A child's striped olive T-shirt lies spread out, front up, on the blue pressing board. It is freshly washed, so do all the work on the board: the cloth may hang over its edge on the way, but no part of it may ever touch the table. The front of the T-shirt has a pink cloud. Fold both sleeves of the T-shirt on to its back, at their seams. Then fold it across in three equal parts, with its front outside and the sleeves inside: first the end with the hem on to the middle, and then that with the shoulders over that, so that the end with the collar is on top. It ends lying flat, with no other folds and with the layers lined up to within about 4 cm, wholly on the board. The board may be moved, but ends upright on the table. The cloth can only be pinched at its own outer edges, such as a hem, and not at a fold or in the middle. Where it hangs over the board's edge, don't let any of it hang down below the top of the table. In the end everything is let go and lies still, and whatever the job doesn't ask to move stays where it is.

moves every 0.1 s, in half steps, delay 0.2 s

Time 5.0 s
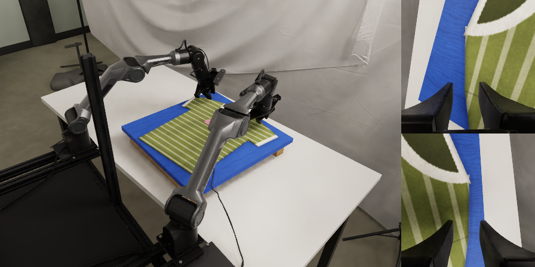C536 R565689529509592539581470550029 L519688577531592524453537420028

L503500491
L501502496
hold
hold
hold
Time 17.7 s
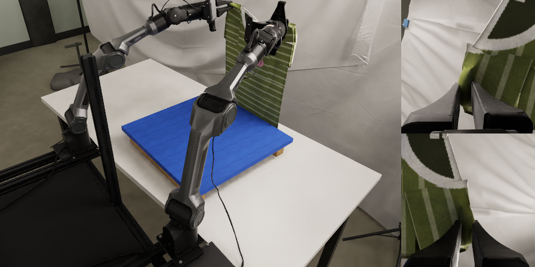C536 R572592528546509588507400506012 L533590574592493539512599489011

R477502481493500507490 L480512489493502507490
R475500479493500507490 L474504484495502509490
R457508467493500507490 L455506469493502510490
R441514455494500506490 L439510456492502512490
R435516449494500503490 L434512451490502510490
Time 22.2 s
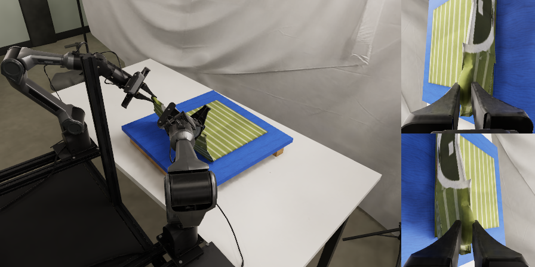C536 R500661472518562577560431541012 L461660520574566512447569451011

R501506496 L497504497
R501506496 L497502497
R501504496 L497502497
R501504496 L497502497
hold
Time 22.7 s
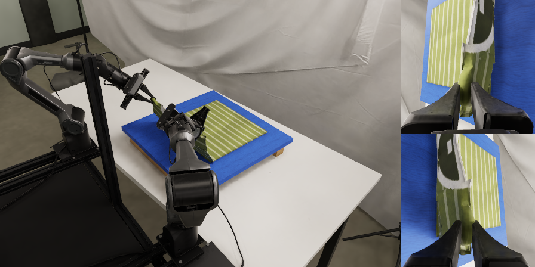C536 R500661471518562576560432541012 L461660519574566512447569450011

hold
hold
hold
hold
R497522497493496504490 L496522499497504509490
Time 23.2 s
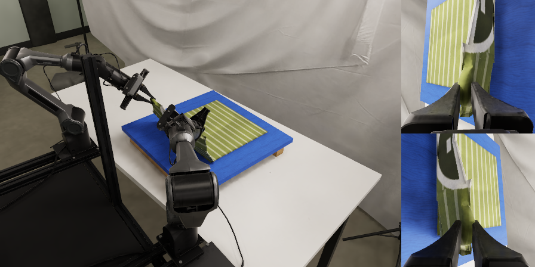C536 R500662471518562576560431541012 L461660519574566512447569450011

R494544494486492509490 L493544496493506516490
R484566488482490513490 L484568491492510523490
R474576484479490516490 L475584482489510529490
R464574477481492515490 L464586474489508529490
R458570471482494513490 L455580466491508527490
R451562467483496512490 L448570459492506523490
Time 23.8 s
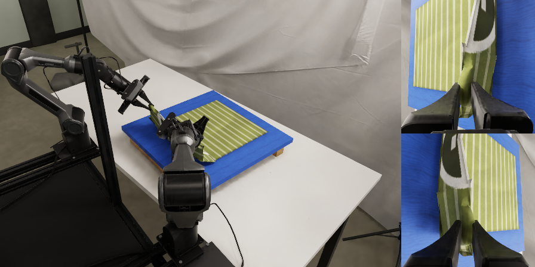C536 R497671468510570571561439551012 L458668517569572507439563452011

R445554462485496510490 L442564456494504521490
R455542466489498506504 L447550463496502518504
R467534468490502505500 L455534471498500514500
R483518481494504503514 L470518485500500508514
R494506489496504502513 L480508495500500506512
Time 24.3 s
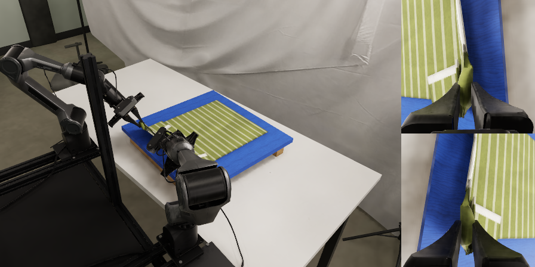C536 R486683460502577563562449560012 L448682509559581501429552452011

R499486480497502500518 L476488499499500504517
R501472470499502499511 L467474499499500504511
R508466480496508499510 L478468506500498508511
R517464494493514499506 L495466514500494508506
R536470520486524498500 L525474529500488514500
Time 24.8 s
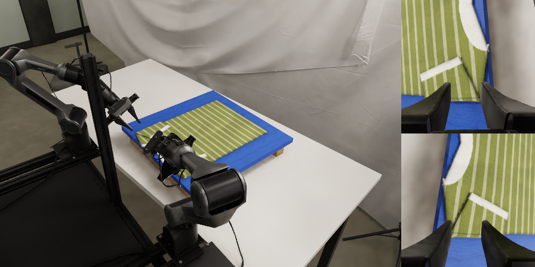C536 R486681456504578562562449560036 L443679508557582501428551452036

R552482538479532494500 L546484538501484520500
R561490549474534492500 L561492544499484521500
R564494552474532495500 L565496548499484521500
R564494552476528499500 L566496549499486518496
R562494553477524501500 L565496548498488517500
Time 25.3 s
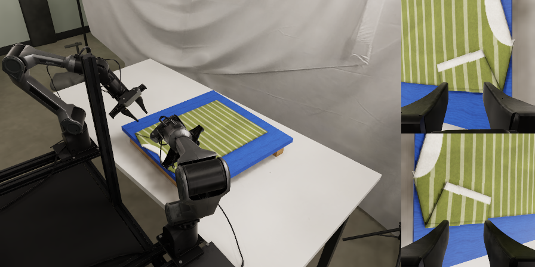C536 R495676463518584550572453552039 L453674516550586508430546446038

R562496553480522503495 L564502549499490516500
R564496555482518505495 L564498549499492513500
R564498555485516505495 L565500548497494511500
R564498555486512506500 L564502549497494511500
R564502555486510506500 L565504548496496510495
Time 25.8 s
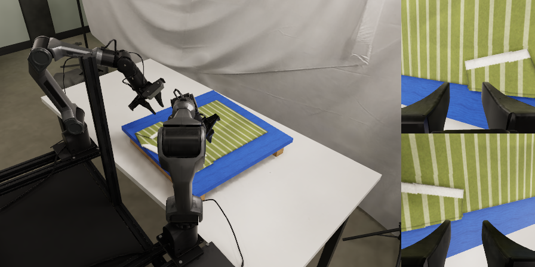C536 R508675474524590535579461546034 L467673527542590512431540440035

R564504555487508507500 L565508548497496509495
R564506555490506507500 L565508548497498509500
R564506555492504509500 L565510548497498509500
R562508556493502510500 L564512549496498507500
R562510556493500510500 L565514548497498506500
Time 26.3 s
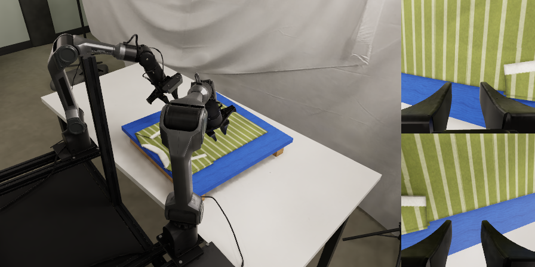C536 R522675485523593528583467544033 L482674537539591513431538439030

R562514556495498509500 L565518548497500506500
R564516555496498510500 L565520548
R562518553497496509500 L562522548
R562520553499494510500 L562524548
R561522555500492508500 L562526548497502503500
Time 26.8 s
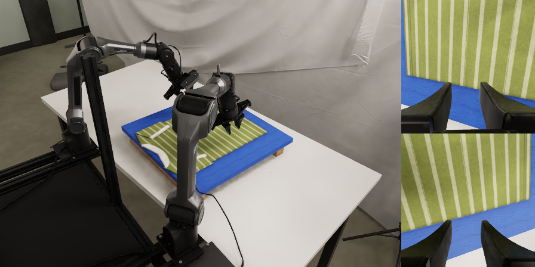C536 R534677495519595525584471545033 L495676546538592514431538438030

R562522556500492508500 L562528548499502501500
R562524556503490508500 L561528546500504500500
R562524553503490508500 L561528546
R562526553504488507500 L562530548500504500500
R561526555506488506500 L561532546500504500500
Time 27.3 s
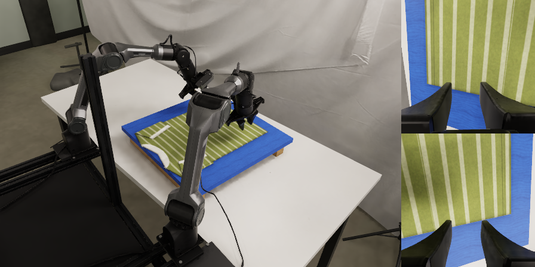C536 R548681508512595527583475550033 L511681557539591515431540440030

R541520536504492504500 L536526532
R536518532504492504500 L532524527499502499500
R535518530506492503500 L532522527499504499500
R536516532507490504500 L536520529500504497500
R526514522506494503500 L522518521
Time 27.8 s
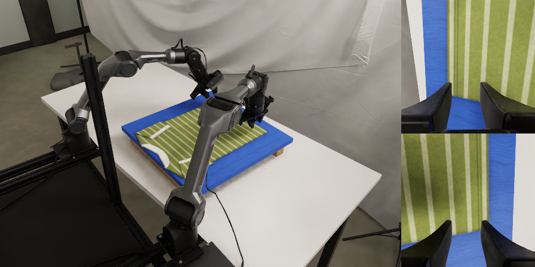C536 R557685517509595531580474555033 L522685565542589517431543442030

R522512518506494503500 L515518517
R519510518504494501500 L513516515497502500500
R520510519504494501500 L513514515
R519510515504496501500 L512514514499502499500
R517510511 L510514512
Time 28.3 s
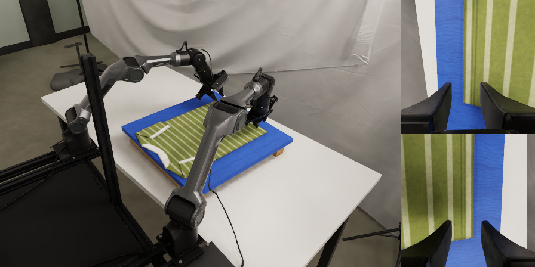C536 R562687521508593535577472557033 L527687568544588517431546444030

R516510512504496504500 L510514512
R516508512504496504500 L510512512499502499500
R514508511503496503500 L506514511
R510508507 L503512508
R506506503 L502508507
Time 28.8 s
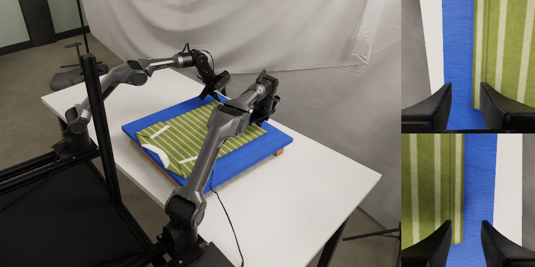C536 R565689524507593537575471559033 L530688570546587518431547445030

R504504501 L497508503
R503504500 L496508502
R503504500 L496508502
R503504500 L496508502
R503504500 L494508500
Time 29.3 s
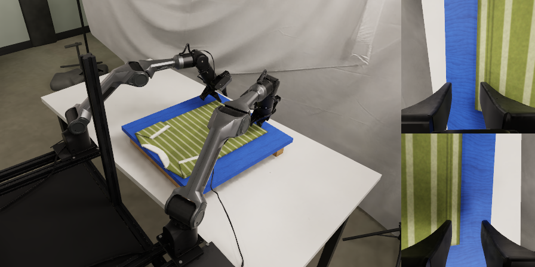C536 R565689524507593537575471559033 L530689571546587518432548445030

L496504502
hold
hold
hold
hold
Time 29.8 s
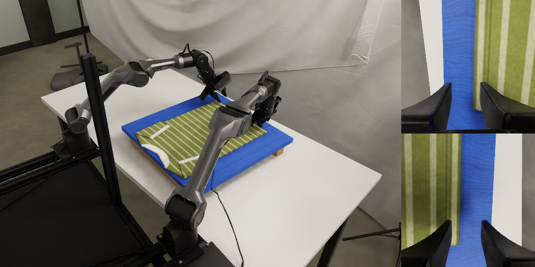C536 R566690524506593537575471559033 L530689571545588517431546444030

R499508501 L503508497
R494518503499500501500 L506516497
R493528504497502503500 L510526495499498501500
R493534507496502504500 L514528497
R493532507 L514522497
R495524509 L513514495
R496514510 L511520497
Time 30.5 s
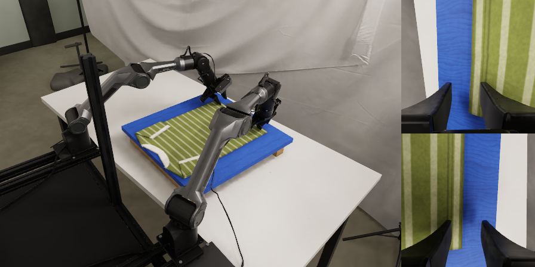C536 R566694524505593535576474560033 L531693571545588516431546444030

R499516510 L510520495
R499518510 L507522496
R497520509499502501483 L507526496499498504484
R499524507499502501483 L507530498499498504484
R499524507499502501476 L506530497499498504478
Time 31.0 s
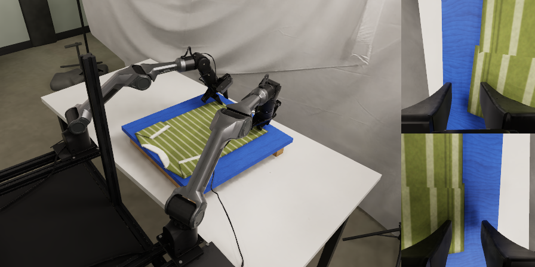C536 R566694525505593536576473559025 L532693572546587517432547444022

R497524506499502501484 L503530497499500504484
R496522504499502501489 L501528496500500506488
R496522504497502503489 L500528494500500506488
R494522503497502503489 L498528493499500507488
R496522502 L496528493499500507490
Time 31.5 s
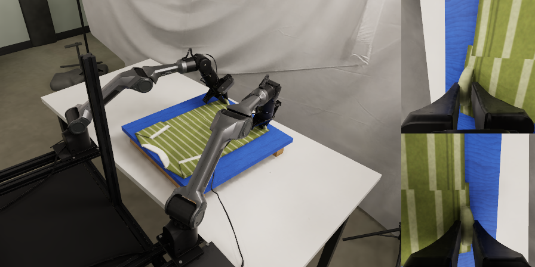C536 R567695525505593536576473559012 L534693573547587517433548444012

R494522500 L496528493499500507490
R494520500 L493530493499500507490
R494520500 L494528494499498507490
R494518500 L493526496497498506490
R494518500 L493524496497498506490
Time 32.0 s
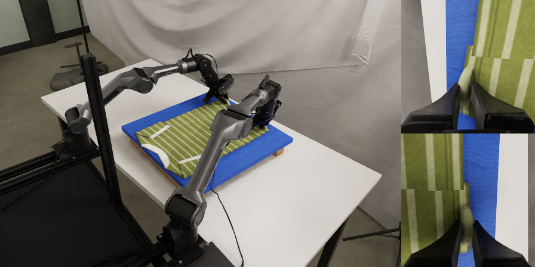C536 R567695525505593536577473558012 L534694573547586518433548444012

R491498497501500499490 L486504492497498506490
R487476493503500494490 L480484486497498506490
R477444486507498490490 L467452477497500506490
R468414478509498484490 L460418470
R464380474514498480490 L457386464
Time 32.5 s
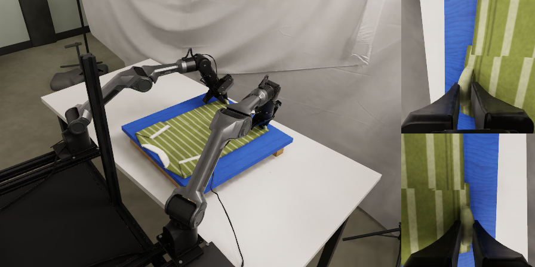C536 R565695524506593537577472558012 L532693571545588517432545443012

R464356474519498477490 L461360463504500493490
R458354469518500478490 L458356460507500490490
R451364462516500480490 L452364457508500488490
R447388458514500483490 L448388456508500488490
R447406458512498487490 L446408455507500490490
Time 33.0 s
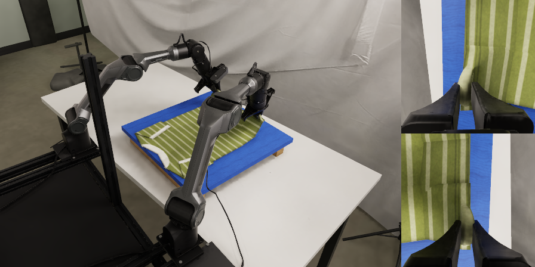C536 R556674518515589543573461556012 L522673564543589516431544443012

R445424456511500488490 L446424455508500488490
R444432455510500490490 L449430455508500488490
R441438452510500490490 L448436453507500487490
R439442451510500490490 L446440452507498487490
R438456449510500490490 L444452452508498486490
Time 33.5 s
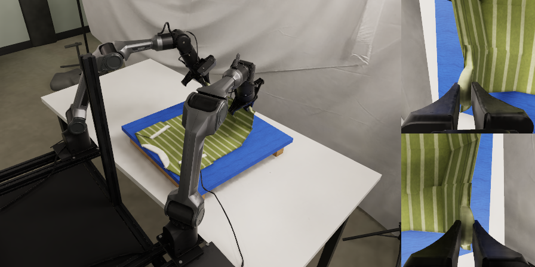C536 R544663509519587546571455555012 L509663554544588518431546444012

R438466449511500488490 L442464451508500486490
R438482449511500488490 L444478452509500484490
R439490451511500488490 L445486453509500481490
R442498453511500488490 L448496453509500481490
R444504455511498488490 L451502456509500481490
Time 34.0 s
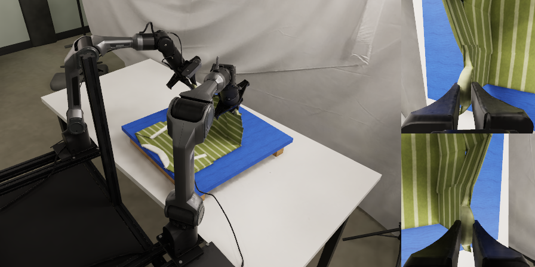C536 R530661499523585548569451553012 L496661543546586520433549445012

R449514458512498490490 L454512459508500483490
R452522460512500490490 L458518463508500483490
R457532464512500490490 L464526466507500484490
R458536469512500490490 L468532467507500484490
R475516482511498494490 L484512479505502486490
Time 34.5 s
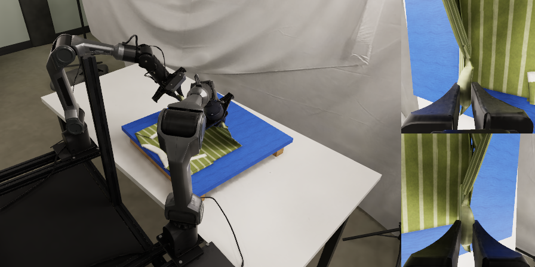C536 R519669489527582550567447552012 L484670534550583524435554447012

R481512488511498494490 L488510483505502486490
R481512491511498494490 L493508485505502486490
R481518488510498495490 L491512483504502487490
R487506493510498495490 L498502487503502489490
R490500496510498495490 L501498490501502487490
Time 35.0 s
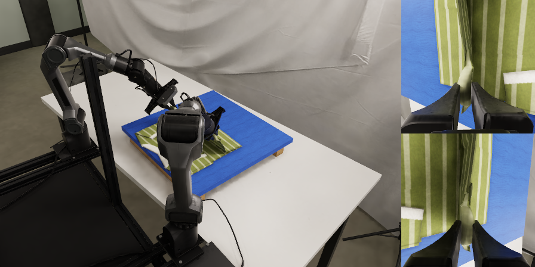C536 R514677485530581551565444551012 L478678530551582526436556448011

R490498499508498497490 L504496490501502487490
R491500497508498497490 L504496490501502487490
R493500499508496497490 L505494491503502489490
R494500500507496498490 L505494491503502489490
R494498500507496498490 L504494493501502490490
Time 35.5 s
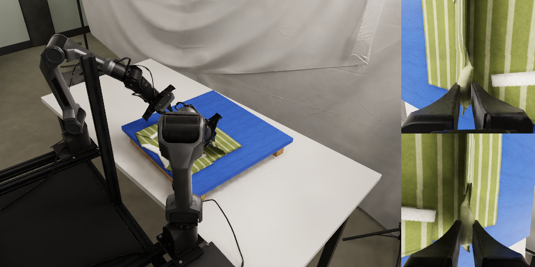C536 R512682483531580552565442550012 L476683528552581527437557448011

R493500499506498497490 L504494493501502490490
R493502499506498497490 L505494491501504490490
R497496500506498497490 L508490494501504490490
R499494501 L510484495501504490490
R499492501 L510482495500504492490
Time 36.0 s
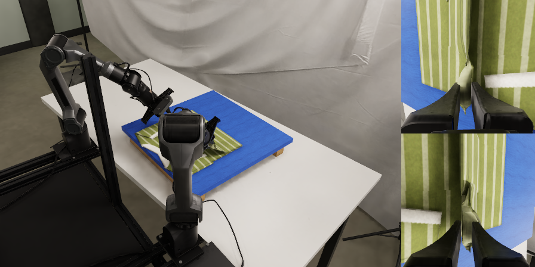C536 R511684483531578554565441548012 L475685528552581528437558448011

R499492501 L510482495500502492490
R499490501 L510482495500502492490
R499490501 L510482495500502492490
R499492501 L510482495500502492490
R501492501 L507486496500502494490
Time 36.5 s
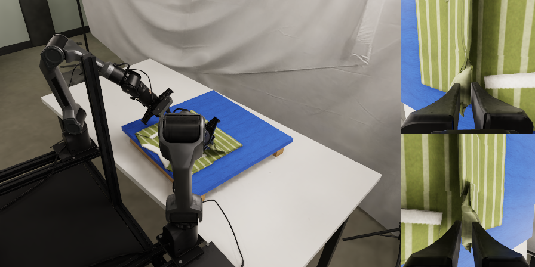C536 R511684483531578554564441548012 L475685528553580528438559448011

R501492501 L504492498
R500494500 L503496500
R500496500
hold
hold
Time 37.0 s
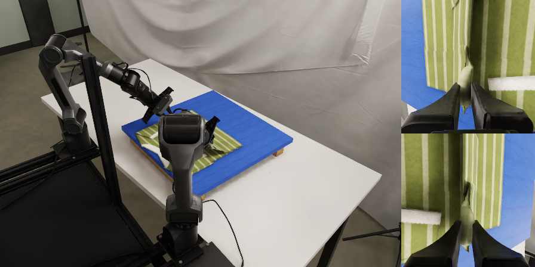C536 R511683483531577555564440548012 L476683527555579527439561449011

hold
hold
R500498500500500500514 L500496500500500500514
R499498499499500499510 L499496499500500500509
R495486490500500500518 L490484496500500500518
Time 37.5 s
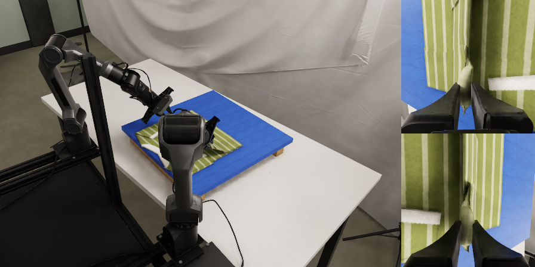C536 R511683483531577555564440548014 L476683527555579527438561450013

R492474482500500500511 L481476493500498500510
R478466468494498503512 L466468481497500506511
R465464459492496506507 L451466470496502510507
R448470453483488515496 L438474458491510519496
R436476451477482522495 L431484448484514526500
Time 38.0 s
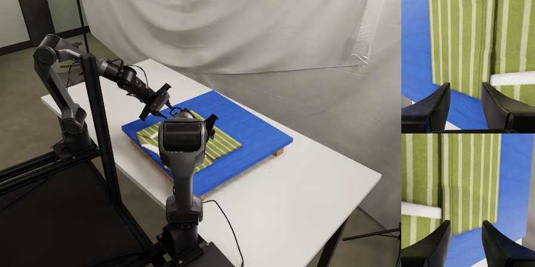C536 R508679479529578555563441551037 L473677525556578526438561450036

R434492454470478529494 L432500444478518535494
R432502458468476533500 L436510445476520537500
R441514463467478538500 L442524451473518540500
R448522467469482539500 L449532458473514540500
R454532473467486540500 L454540462469512542500
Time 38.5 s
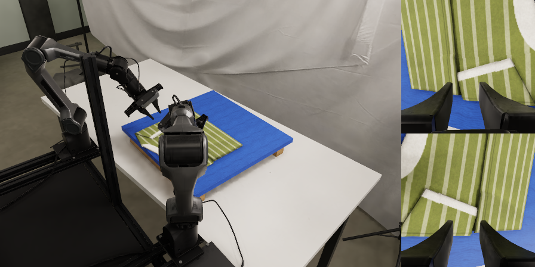C536 R495677470506590543563463568029 L461675514543590509423542452028

R457538476467488540500 L458546466469510545500
R470526485477492530500 L470536477477508533500
R476524488481494529500 L473534480478506529500
R479522491484496529500 L475532482477504528500
R479524491484496529500 L475532482477504528500
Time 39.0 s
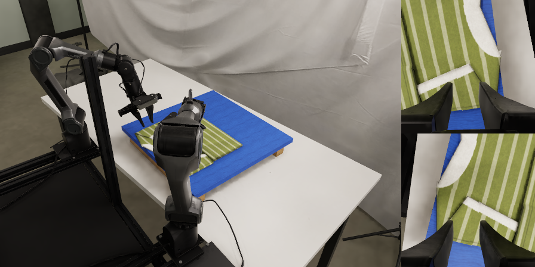C536 R488682465482595526563491577029 L455680509523597491413516453028

R481518493486498523500 L480526484481504523500
R483516492488498522500 L481522485482502519500
R484516491488500522500 L483522486482502519500
R484518491488500522500 L483522486482502519500
R483520489486500523500 L481522485481502520500
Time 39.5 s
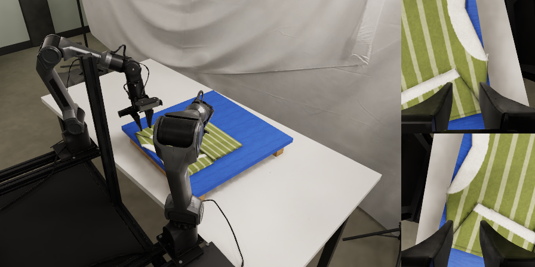C536 R486685465469593521563503578029 L453684507513597480412502453028

R483520486486500523500 L481520485481500520500
R485516486488500519500 L484516488483500517500
R488512489490500513500 L486512489488500513500
R490508490492500509500 L488508492493500510500
R491508492493500507500 L490506493495500509500
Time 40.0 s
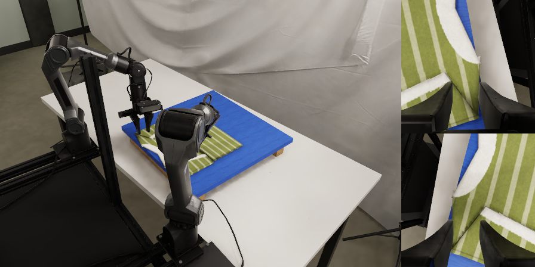C536 R485687464460590517562513577029 L451687506506596472412492454028

R491506492493500507500 L490506493495500509500
R491506492493500507500 L490506493495500509500
R493504493494500506500 L491506495496500507500
R496504496 L494504497
hold
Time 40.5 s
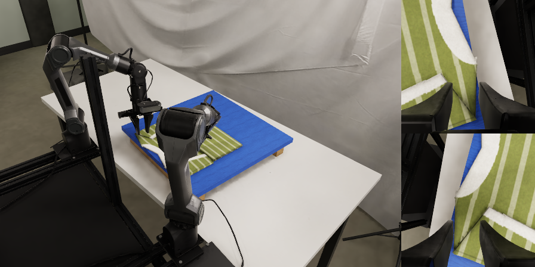C536 R484688463458590515562516577029 L450687505503595470412488454028

hold
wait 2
R494508497 L496510496
R490518496 L490518493499502501500
R486524498 L488528489499502504500
R486526503 L490532490
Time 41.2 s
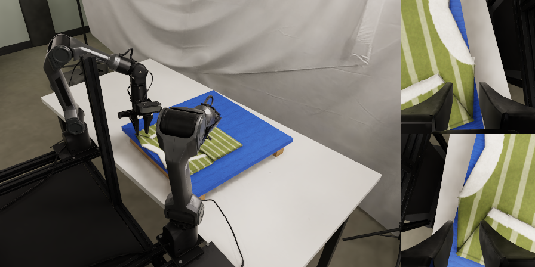C536 R483689462457589514562518576029 L450688505502595469412487454028

R489522506 L494530492499502501500
R493514507 L496520493
R495512509 L498518493
R495514509 L498518493500502500500
R496512507 L498516493
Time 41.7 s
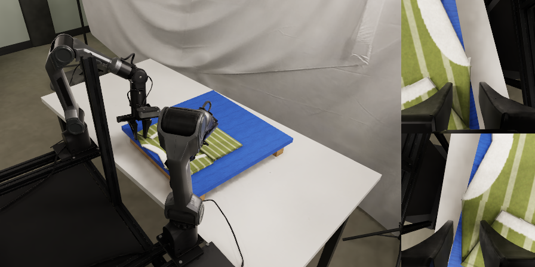C536 R481693461456589513562519576029 L448692504500595468412485455028

R497512509 L498514493
R502512510 L500514494
R500510508503500497486 L498514496501502501486
R499510504503500497486 L497516497501502501486
R499512501501500499478 L496516496501502501478
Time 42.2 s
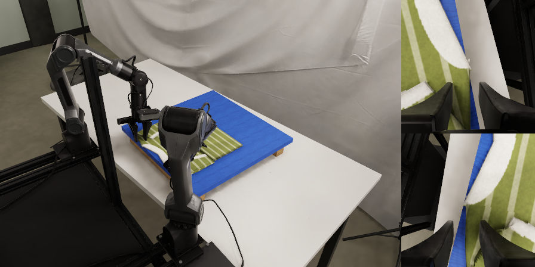C536 R480695463457589514562518576023 L449694503500595468412485455021

R496512499500498500484 L494516500501502501484
R499510499500498497489 L494514500503502500489
R500510500500498497489 L494514500503502500489
R500510500500500497489 L494514500503502500489
R500510500 L494514500
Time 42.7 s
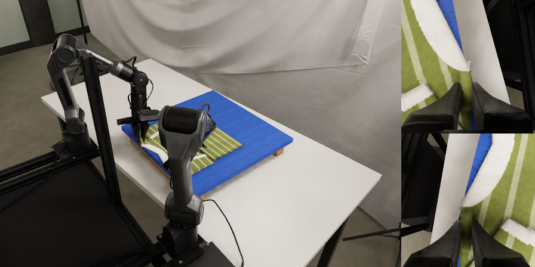C536 R480695463457589515562517576012 L448694502499594467412483455012

R499510499 L494514500
R500510497 L494514500
R500510497 L494514500
R500508497 L494514500
R500508497 L494514500
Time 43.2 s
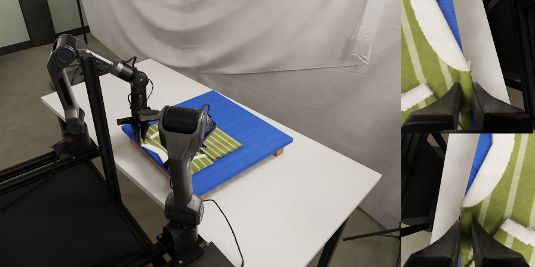C536 R480695463456589515562517576012 L448694502499594467412483455012

R500486497508500497490 L496490502501500493490
R503464500518502498490 L497468503498498484490
R510428504530506498490 L503432508495494473490
R514398511537508499490 L507402513493492463490
R523384519533512501490 L516388518496488458490
R530380529527512501490 L529384522500486453490
R545384540521516504490 L543390533506482456490
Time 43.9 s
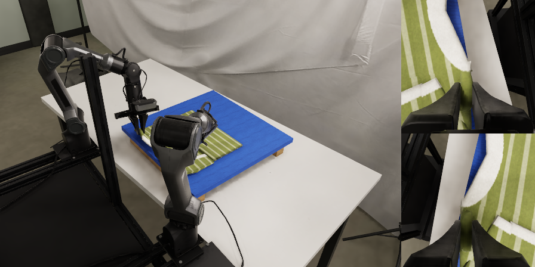C536 R482683463458585530565505576012 L450681505517592465413498451012

R555390547518518504490 L553396540509480462490
R558410549517518500490 L558416544508482471490
R559426551516518498490 L558430544505482480490
R561444552513518495490 L559446545502482486490
R562452553513518493490 L562458548501482490490
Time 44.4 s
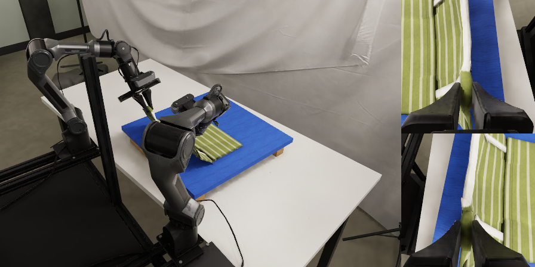C536 R492664472461580545573497569012 L460662513543586473421521442012

R565462556510516493490 L565470551500484494490
R569468558508516494490 L566476552498486496490
R574484559503514497490 L568490553499488499490
R577496559501512499490 L568502553499490501490
R575508557500510500490 L566514552496490504490
